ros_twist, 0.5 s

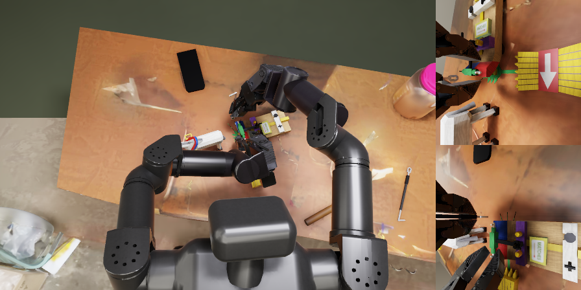R 546 -17 118, -16 47 -87, -95 -31 1, 8. L 471 -59 71, 56 18 -81, -32 95 -1, 38. Camera 13 58 1315, 32 -1 -95, -1 -100 1

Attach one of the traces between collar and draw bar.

right_twist: {linear: {x: 0.000, y: 0.000, z: 0.000}, angular: {x: 0.00, y: 0.00, z: 0.00}}
right_gripper: {position: 0.000}
left_twist: {linear: {x: 0.000, y: 0.000, z: -0.001}, angular: {x: 0.00, y: 0.00, z: 0.00}}
left_gripper: {position: 0.042}
